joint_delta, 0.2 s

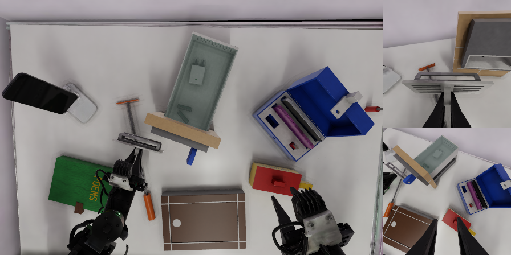R joints 35 97 90 -47 7 10, 374 -158 235, 55 24 -80, 39 -92 -1, 36. L joints -35 111 47 38 -18 -8, 427 162 81, 87 -24 -43, -27 -96 -2, 10. Camera 537 8 599, -8 2 -100, 0 -100 -2

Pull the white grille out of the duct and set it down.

R521599656414517531501 L628454522412655566490
